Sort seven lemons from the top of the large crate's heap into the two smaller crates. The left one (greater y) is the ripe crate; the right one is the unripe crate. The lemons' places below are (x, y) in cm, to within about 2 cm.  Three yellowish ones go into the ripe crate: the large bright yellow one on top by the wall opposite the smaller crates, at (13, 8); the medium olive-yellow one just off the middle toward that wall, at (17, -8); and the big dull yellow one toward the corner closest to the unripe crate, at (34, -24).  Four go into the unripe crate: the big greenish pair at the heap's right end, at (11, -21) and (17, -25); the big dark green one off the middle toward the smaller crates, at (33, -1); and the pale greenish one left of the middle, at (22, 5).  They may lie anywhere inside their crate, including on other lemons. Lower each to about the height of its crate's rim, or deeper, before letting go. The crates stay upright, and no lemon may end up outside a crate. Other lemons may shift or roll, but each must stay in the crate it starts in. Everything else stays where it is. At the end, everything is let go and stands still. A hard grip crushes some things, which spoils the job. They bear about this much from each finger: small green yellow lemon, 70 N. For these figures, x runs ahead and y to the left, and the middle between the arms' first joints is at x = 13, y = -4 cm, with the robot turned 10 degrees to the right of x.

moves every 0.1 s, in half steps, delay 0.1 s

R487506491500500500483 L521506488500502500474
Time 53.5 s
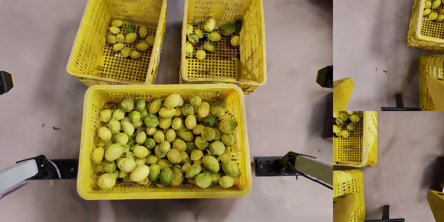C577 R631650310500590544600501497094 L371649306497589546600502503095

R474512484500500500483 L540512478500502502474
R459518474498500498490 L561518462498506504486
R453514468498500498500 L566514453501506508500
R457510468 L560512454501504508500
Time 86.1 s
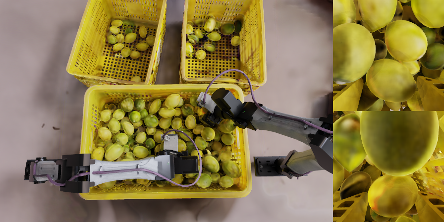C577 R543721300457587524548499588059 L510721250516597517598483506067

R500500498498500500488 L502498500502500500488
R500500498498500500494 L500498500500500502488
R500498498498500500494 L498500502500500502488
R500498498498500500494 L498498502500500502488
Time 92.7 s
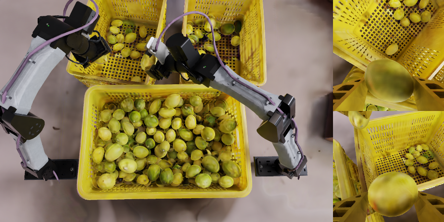C577 R485679337427559534544501590057 L440677341508597525584480550056

R440480540518502522500 L462516544496494500500
R449496533518502522500 L469532533492496503500
R457506528516502523500 L476548524490496503500
R453512531518502524500 L476562526490496503500
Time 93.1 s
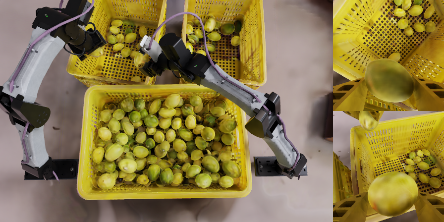C577 R479683341424555535543501590057 L434682349505597523582483554056

R458510526518502520500 L478548522494496501500
R462526524516502519500 L480554520492496501500
R466528521514502517500 L485560515490496503500
R466526521514502517500 L491570515488498503500
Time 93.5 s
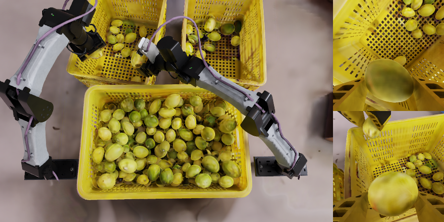C577 R475689344422551536543501590057 L430691352502598517581488557056

R466524519514502517500 L491570513488498503500
R472508517514504515500 L493540511494498501500
R473498515514504515500 L493522511498498500500
R475486514515504515500 L495514509498500498500
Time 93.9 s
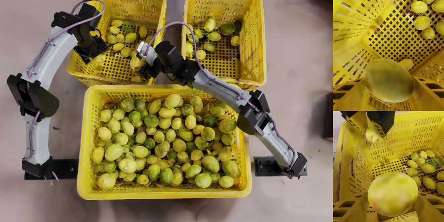C577 R474698345422551536542501591057 L429703353499599510581495558056

R474484517516504517500 L497518508498500498500
R476488518515504515500 L495522507496500500500
R478488518514504515500 L495520507
R478484518514504515500 L497514506496498498500
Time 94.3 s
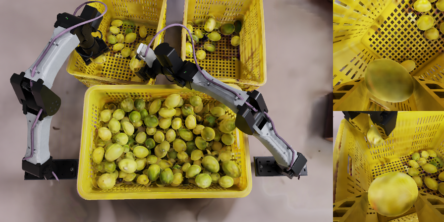C577 R473700345421550536542501591057 L429706354498600508581497558056

R478474518516504517500 L497510506
R476468518516504517500 L494510505496498498500
R476466518516504517500 L494510499
R477468516516504517500 L494506499
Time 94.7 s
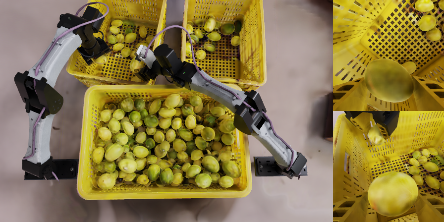C577 R472703345422551536542501591057 L429709355498600507581498558056

R481470514514504515500 L494500497
R481470514514504515500 L494496497
R481472514514504515500 L496496496
R481472514514504515500 L496494496
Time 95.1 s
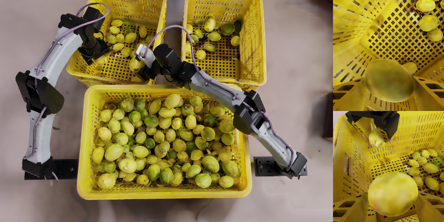C577 R472702346421550536542501591057 L429710355498600506581498559056

R483472514513504513500 L496496496
R487474513511504511500 L496496496
R491474511509504509500 L498494496
R495478511507504507500 L500496496
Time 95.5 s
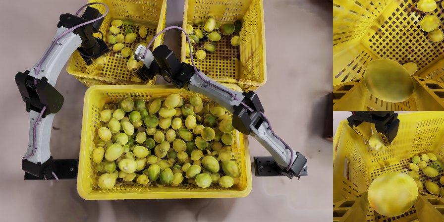C577 R470702346420547537542500591057 L429710355498600506581498559056

R499484508504502504500 L502496498
R500492504 L502496500
L502496500
R502504500 L502496500
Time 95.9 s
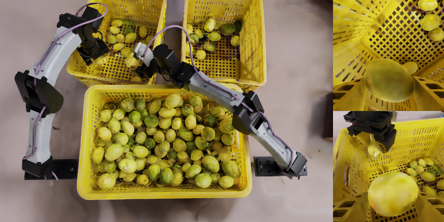C577 R469698347419542540544498590057 L428710355498600505581499559056

R502506500 L502496500
R504506500 L502496502
R504506500 L502496500
R502506500 L502496500
R504508500 L500496500
R502506500 L502496500
R502506500 L500496500
R502506500
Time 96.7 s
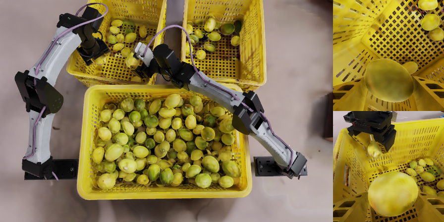C577 R469698347419543540544498590057 L428710355498600505581499559056

L500496500
L500496500
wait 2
R500502498500500500527 L500496500502500502514
R500502498500500500527 L500496500502500502514
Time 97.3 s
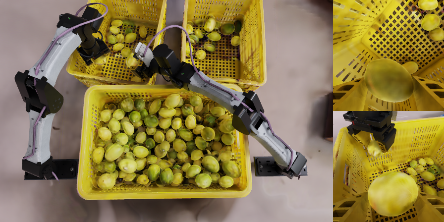C577 R469699347419543540544498590062 L428710355498600504581499559058

R500502500500500500517 L500494502502500500510
L500494504
L500496502
hold
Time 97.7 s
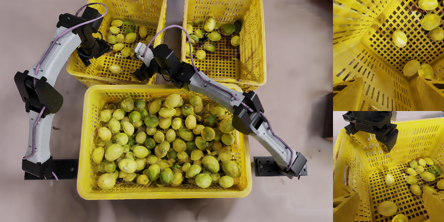C577 R469699347419543540544498590083 L428710354498600505581499559069

R508478495502500504500 L500488500
R513454493507500507500 L498480498502500500500
R517424488509500511500 L497472494
R515370490516498517500 L495466490504500500500
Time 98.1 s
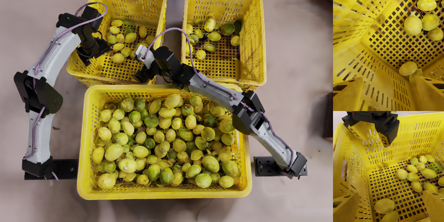C577 R470702346420544540544499590083 L428709355499600506581498559069

R513338491520498518500 L494464484
R507356493520498518500 L493476487
R505394493513498513500 L495492492
R507410489514494501500 L492498485
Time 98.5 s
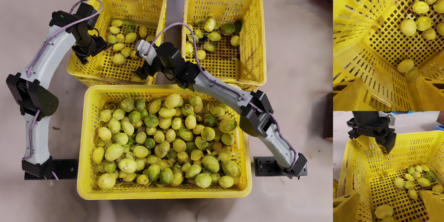C577 R471687346417536542543496590083 L428702354500600509581494559069

R510412483517492490500 L490492477
R514386477521488486500 L487478471
R522376456524486482500 L487464469502500500500
R530378433524482476500 L484460461
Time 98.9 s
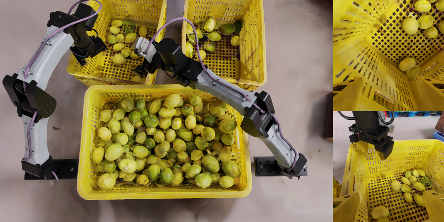C577 R472681345417537542540488591083 L427700351500600508581495559069

R531396423520482474500 L487466465504500500500
R531420410517480470500 L489470471508500497500
R537450404517480464500 L487476469508500497500
R538472416513484465500 L489482475506500497500
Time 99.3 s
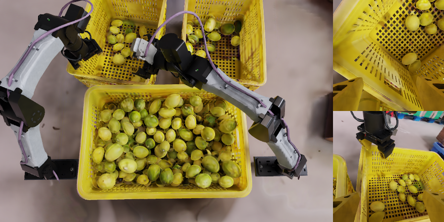C577 R474667336417542538529474592083 L424693344501599511581493559069

R544482413510484461500 L490476477510500495500
R546484411510482461500 L491476475510500495500
R547486421509484465500 L491482473508500495500
R548486415509480465500 L493478475508502495500
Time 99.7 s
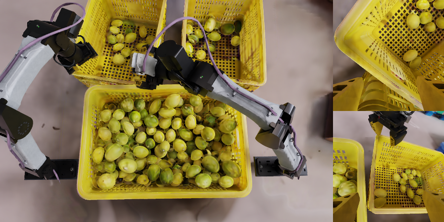C577 R477666324422554532515466593083 L422688338502599515580490559069

R551486411508478463500 L491478471508502495500
R549488423509482467500 L493486475506502495500
R550492417507478465500 L491482471506502495500
R551494411508476463500 L491478469507502493500
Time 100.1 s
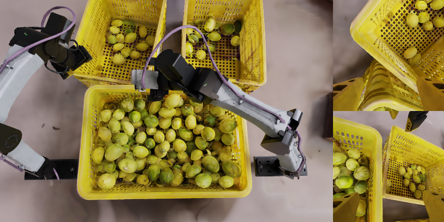C577 R481666313428564526499461592083 L420682332504598519580485558069

R551494423507480467500 L493486473506502495500
R550496421507476469500 L493482471505502493500
R552496418507474469500 L493480469507502493500
R549492431505478473500 L493490473503502494500
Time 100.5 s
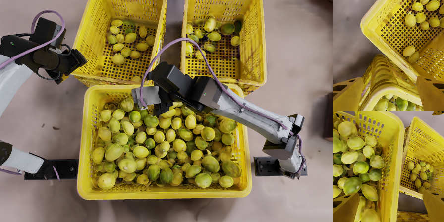C577 R485670302436574520482461590083 L418677327506597524580481557069

R550516433505474471500 L491484469505502493500
R550538435503472468500 L491482469505502493500
R547536447503476472500 L491490473504502496500
R540546456503472470500 L491486471503502494500
